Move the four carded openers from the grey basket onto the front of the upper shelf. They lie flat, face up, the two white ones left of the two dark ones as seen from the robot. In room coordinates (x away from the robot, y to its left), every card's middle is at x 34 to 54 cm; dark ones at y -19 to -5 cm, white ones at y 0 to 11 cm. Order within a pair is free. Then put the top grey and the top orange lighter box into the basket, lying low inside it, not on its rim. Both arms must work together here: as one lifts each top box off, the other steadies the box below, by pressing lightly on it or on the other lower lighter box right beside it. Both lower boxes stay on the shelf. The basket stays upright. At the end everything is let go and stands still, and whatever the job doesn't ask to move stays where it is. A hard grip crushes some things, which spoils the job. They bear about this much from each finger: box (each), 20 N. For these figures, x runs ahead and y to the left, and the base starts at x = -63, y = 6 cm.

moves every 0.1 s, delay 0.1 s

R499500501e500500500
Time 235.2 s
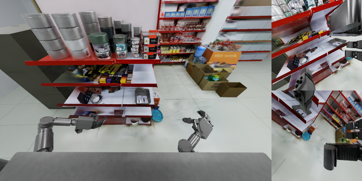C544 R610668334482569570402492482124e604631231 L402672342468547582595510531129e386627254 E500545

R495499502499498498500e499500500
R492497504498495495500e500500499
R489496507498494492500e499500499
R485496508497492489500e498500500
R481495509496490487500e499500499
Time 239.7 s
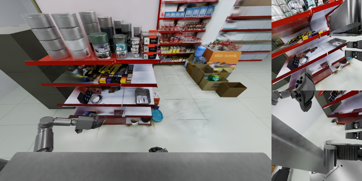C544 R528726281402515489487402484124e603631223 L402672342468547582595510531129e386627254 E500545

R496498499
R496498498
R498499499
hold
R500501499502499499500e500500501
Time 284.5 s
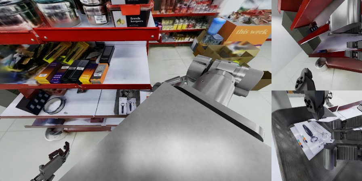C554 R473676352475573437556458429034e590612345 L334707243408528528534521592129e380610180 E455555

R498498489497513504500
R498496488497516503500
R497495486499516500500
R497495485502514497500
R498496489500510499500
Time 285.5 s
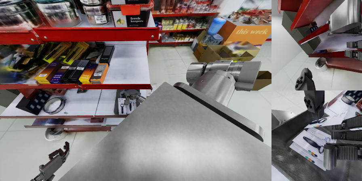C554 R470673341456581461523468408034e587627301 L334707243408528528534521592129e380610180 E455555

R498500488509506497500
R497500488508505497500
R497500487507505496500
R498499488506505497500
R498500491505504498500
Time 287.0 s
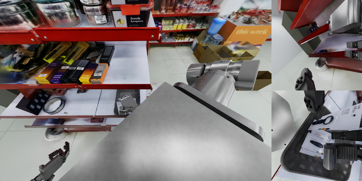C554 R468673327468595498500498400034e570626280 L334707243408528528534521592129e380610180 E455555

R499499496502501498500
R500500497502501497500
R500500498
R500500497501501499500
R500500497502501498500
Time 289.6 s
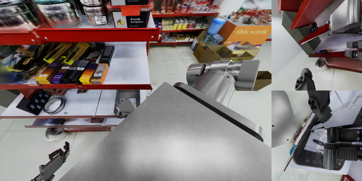C554 R467672321480598509497508400000e563624274 L334706243408528528534521592129e380609180 E455555

R500491497 L500485500
R500493498 L500488500
R500493498 L500488500
R500493497 L500486500
R500495498 L500491500
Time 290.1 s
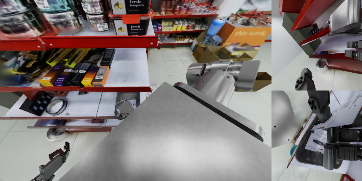C555 R471678321480598509496508400000e565627275 L337709245408528529535521591129e382612182 E455555

R500497500 L500496500
hold
hold
hold
hold
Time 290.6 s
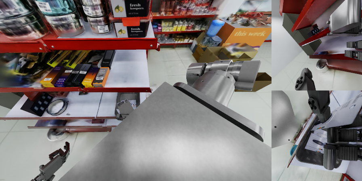C555 R471679320480598509496508400000e564627275 L337709245408528529535521591129e382612182 E455555

hold
R503495497 L500496500
R506491494500498500500 L500491500
R507489494500497500500 L500489500
R507489494500497500500 L500489500
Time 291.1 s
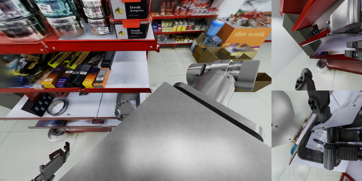C554 R471677320480598509497508400000e565625276 L336707245408528528535521591129e381610183 E455555

R507489494 L500490500
R508489494500498499500 L500490500
R508489494500497500500 L500489500
R505493496 L500492500
R504493497 L500491500
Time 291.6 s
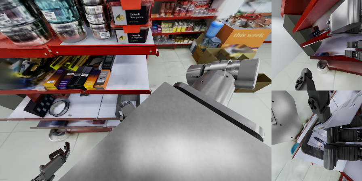C554 R478676321480598508502508400000e574624278 L338707248408528529535521591129e384610186 E455555

R504491497 L500487500
R504489497 L500485500
R505489496 L500485500
R505489496 L500485500
R505489497 L500485500
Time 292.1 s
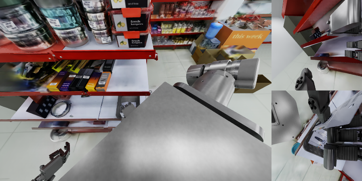C554 R480674313479598507502508400000e576621273 L339703243408528528535521591129e384606180 E455555

R505489497 L500485500
R505489496 L500485500
R506489497 L500485500
R505489497 L500485500
R504488498 L500486500
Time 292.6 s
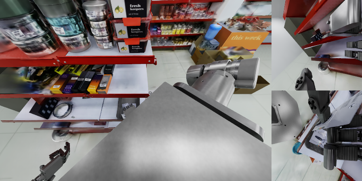C554 R480678315479597507503508400000e574623277 L336706246408529528535521591129e382609184 E455555

R503486500 L500487500
R503485500 L500488500
R503485500 L500488500
R503485500 L500487500
R503485500 L500487500
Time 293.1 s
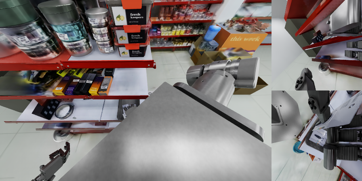C555 R482679310479598507504508400000e576624272 L337707238408529527533521592129e384610177 E455555

R502491500 L500492500
R502491500 L500492500
R503488501 L500490500
R503486500 L500488500
R503486500 L500488500
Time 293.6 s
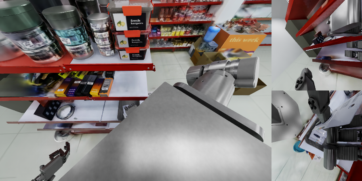C555 R487682314479598508503508400000e581627276 L340711245408528528534521591129e386614183 E455555

R503485500 L500487500
R503485500 L500487500
R502491500 L500492500
R502491500 L500492500
R502487500 L500490500
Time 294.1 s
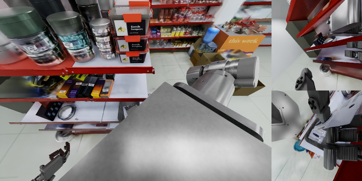C554 R486677316479598508502508400000e581623277 L338707247408528528535521591129e383610185 E455555

R503485500 L500488500
R503486500 L500487500
R503486501 L500487500
R503485501 L500487500
R502491500 L500492500
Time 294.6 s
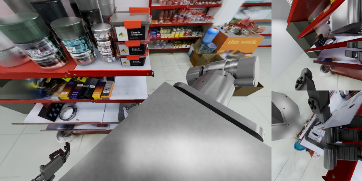C554 R487682314479598508502508400000e583629274 L338712244408528528535521591129e383616182 E455555

R500497499 L500497500
R500499500
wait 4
R501491504503499499500e504500503
R504470513510498499500e512501509
R509447522517498501500e521502517
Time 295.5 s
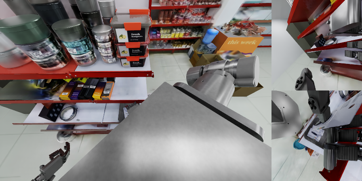C555 R488672316480597512504513401000e585623275 L338707245408528528535521591129e383610183 E455555

R514432525521498501500e526502523
R518430521519499501500e527501525
R519441516515500502500e522499522
R513464510509500501500e514499514
R505486503e506499505
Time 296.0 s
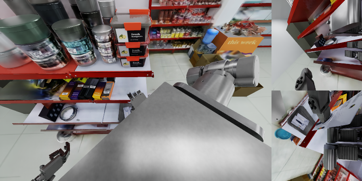C555 R496641326479588542505544410000e596624285 L338707245408528528535521591129e383610183 E455555

R501497500
hold
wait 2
R499500506499500500500
R499500512497500500500
R499500513497500500500
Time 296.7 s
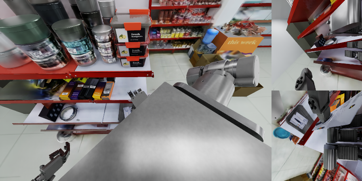C555 R497638328479588542505544410000e598624287 L338707245408528528535521591129e383610183 E455555

R498500514497500500500
R499499508e502497494
R499499507e502497493
R499500511498500500500
R499500514497500500500
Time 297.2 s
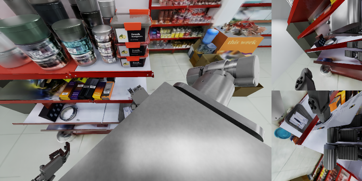C555 R496639334479590538505540409000e599623287 L338707245408528528535521591129e383610183 E455555

R498500514497500500500
R499500508
R500503507495500500500e502497494
R500506510490500500500e502497492
R500507511489500500500
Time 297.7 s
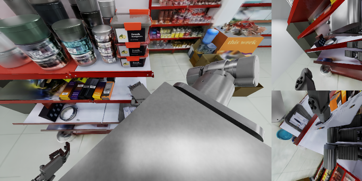C555 R496640340479593531505533406000e599623288 L338707245408528528535521591129e383610183 E455555

R500505507493500500500
R500504507493500500500
R500505509492500499500
R499506509491500500500
R499505508492500500500
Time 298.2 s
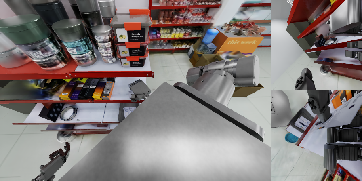C555 R496643345479597516505517402000e599623287 L338707245408528528535521591129e383610183 E455555

R500505506492500500500
R500505505492500500500
R500504505493500500500
R499503505494500500500
R499503504494500500500
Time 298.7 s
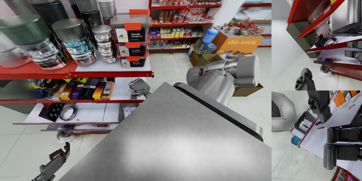C555 R496646348480598502505503400000e598623287 L338707245408528528535521591129e383610183 E455555

R500503504494500501500
R500503504495500500500
R500502503496500500500
R499502502496500501500
R500502503497500500500
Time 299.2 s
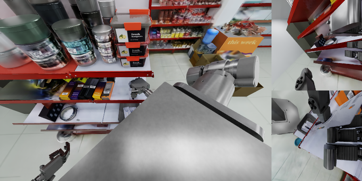C555 R496648350480598493505494400000e597624287 L338707245408528528535521591129e383610183 E455555

R500501502497500500500
R499501502
R500501502498500500500
R500501502497500500500
R500501501497500500500
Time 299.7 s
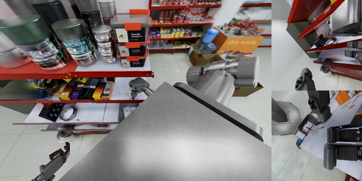C555 R495649351480597488505489401000e596624288 L338707245408528528535521591129e383610183 E455555

R500501502498500500500
R499501502498500500500
R500501502497500500500
hold
R500501501498500500500
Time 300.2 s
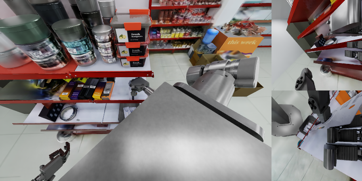C555 R495649352480597483505484401000e595625289 L338707245408528528535521591129e383610183 E455555

R500501502497500500500
R500501502
R500501502498501500500
hold
hold
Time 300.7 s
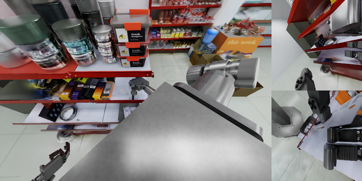C555 R495650353479596480505481402000e594625291 L338707245408528528535521591129e383610183 E455555

hold
hold
R500497501505500498540
R501495502510500496540
R501495502512500496528
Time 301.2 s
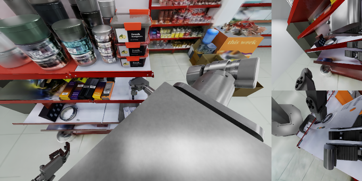C555 R496649354482597485504486401028e593625290 L338707245408528528535521591129e383610183 E455555

R501494502512501496512
R501497508505501497505
R499501513499501498500
R499502513497501499500
R499501513497501499500
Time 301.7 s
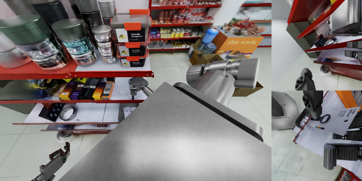C555 R496649357488599495503496400047e592626291 L338707245408528528535521591129e383610183 E455555

R499501513
R498503512497501499500
R499505512497501498500
R498506511497501499500
R499507511496501498500
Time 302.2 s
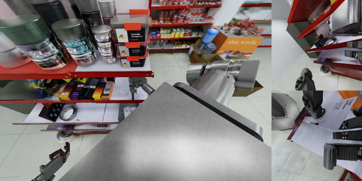C555 R495651364490599491501491400047e588627296 L338707245408528528535521591129e383610182 E455555

R499505511496501498500
R499507510
R499510508498500499500
R499511508
R499510508498500499500
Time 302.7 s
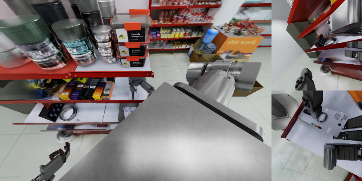C555 R495656370494599486499486401047e585628301 L338707245408528528535521591129e383610182 E455555

R500510507497500499500
R499507506
R499508505498500499500
R499511504
R499512504498500499500
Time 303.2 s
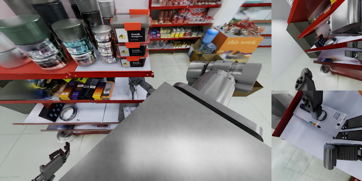C555 R495661373495598482499482402047e584628305 L338707245408528528535521591129e383610182 E455555

R500512505497500498500
R500512505497500498500
R499506502
R499502506
R500503512
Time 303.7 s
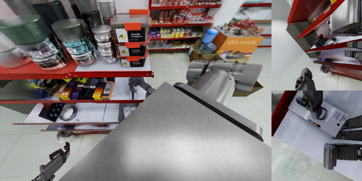C555 R495667375498598478498478402047e584628308 L338707245408528528535521591129e383610182 E455555

R500503513
R500502511
R500495507502499501500
R500488504503499502500
R500487504503498502500
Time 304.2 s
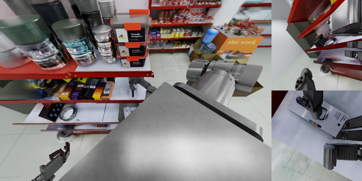C555 R495666380497598480499479402048e584628312 L338707245408528528535521591129e383610182 E455555

R500487504503498502500
R501486504503498502500
R501486504503498502500
R501487504503498502500
R500492502
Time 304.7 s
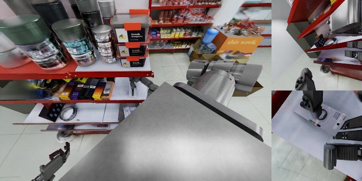C555 R495659383494599485504485401049e587627313 L338707245408528528535521591129e383610182 E455555

R500497501
hold
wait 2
R499503501
R500506503499501500500
R500507503
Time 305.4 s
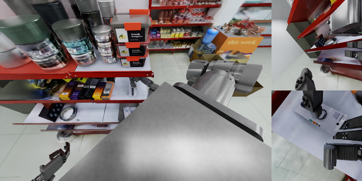C555 R495659384494599486504486401049e588627314 L338707245408528528535521591129e383610182 E455555

R499506503499501500500
R500506502
R500505502499501499500
R500503502
R499502501
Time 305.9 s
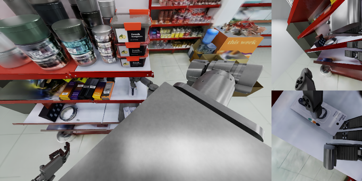C555 R495662385494599485503485401049e587627314 L338707245408528528535521591129e383610182 E455555

R499504501
R500504501499501499500
R500503501
R499502501
R500502501499500500500
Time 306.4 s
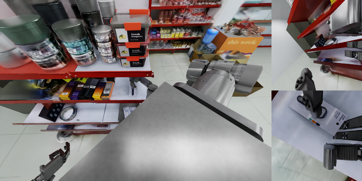C555 R495664386495599484501484401049e586627314 L338707245408528528535521591129e383610182 E455555

R500502501
R499502501499501500500
R500502501
R500501500
R500501500
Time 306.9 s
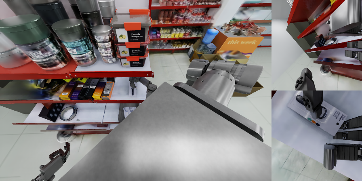C555 R495666386495598482501482402049e585627315 L338707245408528528535521591129e383610182 E455555

R500502500499500499500
R499502500
R499501501499501500500
R500501501
R500502500
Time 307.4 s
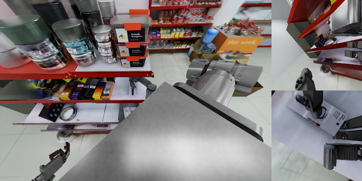C555 R495666386495598481500481402048e584627315 L338707245408528528535521591129e383610182 E455555

R500502500499501499500
R500502500
hold
hold
hold
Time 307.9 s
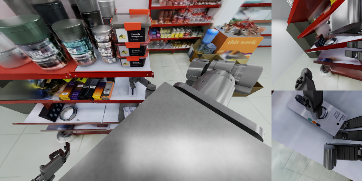C555 R495667387496598480498480402048e584627315 L338707245408528528535521591129e383610182 E455555

hold
R503498499500500500540
R505496498500500500540
R505497498501500500531
R504497498501500500516
R504498497501500500509
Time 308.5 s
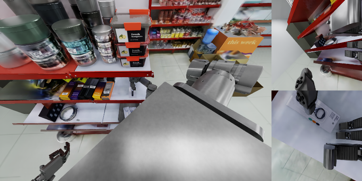C555 R496666385495598481499481402090e585627314 L338707245408528528535521591129e383610182 E455555

R503498498501500501505
R502498499
R503499499
R503499500501500501500
R503499500
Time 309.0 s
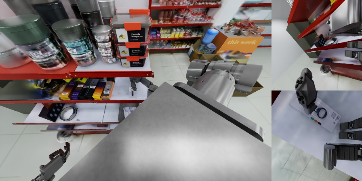C555 R497666384494598482499482402096e587627313 L338707245408528528535521591129e383610182 E455555

R503499500
R501499501
R500499502
R500499502
R500499502
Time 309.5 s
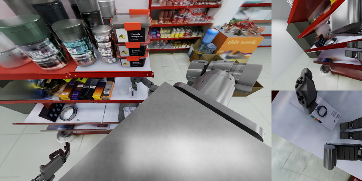C555 R499665385494598483499483402097e588627312 L338707245408528528535521591129e383610182 E455555

R500499503
R500499503
R500499502
R499499502
R499499502
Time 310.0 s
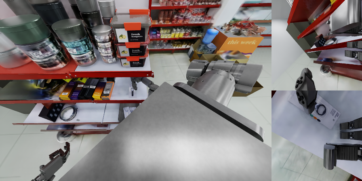C555 R499665386495598483499483402097e588627313 L338707245408528528535521591129e383610182 E455555

R500499502
hold
hold
hold
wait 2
R499494502501500500461
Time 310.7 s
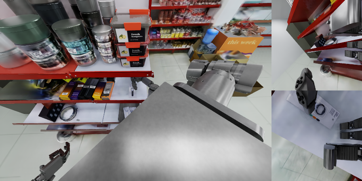C555 R499665387495598483499483402097e588626314 L338707245408528528535521591129e383610182 E455555

R499488503502499500462
R500487502501498501510
R499488499502497502500
R498487497503497502500
R499487497503497502500
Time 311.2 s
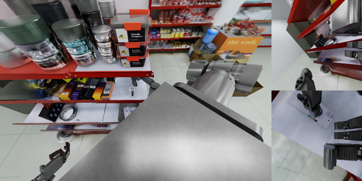C555 R499660388493599486502486401057e590626316 L338707245408528528535521591129e383610182 E455555

R499489498503497501500
R499495498
hold
hold
hold
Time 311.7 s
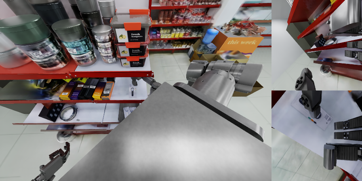C555 R498656387492599489505489401057e592625315 L338707245408528528535521591129e383610182 E455555

R500500499e502499499
R500500494501499500500e503499496
R500502487501498501500e505500491
R499503480502498501500e507500486
R499503474503497500500e508499483
R498502469503496500500e509499480
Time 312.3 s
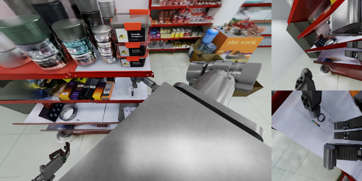C555 R498657380492599491508492401057e594625311 L338707245408528528535521591129e383610182 E455555

R498501465503496501500e511498477
R498500460504495502500e513496475
R497498456504494502500e513494473
R497496454503494502500e513493472
R498493452503494503500e513491471
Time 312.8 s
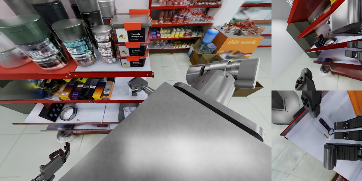C555 R496657359489599497518499402057e600623298 L338707245408528528535521591129e383610182 E455555

R498491451503493503500e513489471
R498490452503494503500e512489472
R498488454502494503500e511488473
R498486457502494503500e510487475
R499486461502495503500e509487477
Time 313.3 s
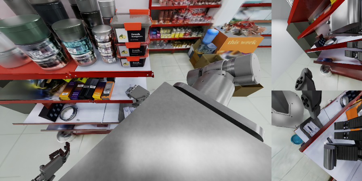C555 R494652333483599500530505405057e607618283 L338707245408528528535521591129e383610183 E455555

R500487466501496502500e508487480
R499488471501496502500e506489483
R499490477501497502500e505490487
R500493483e503493490
R500495490500499500500e502495494
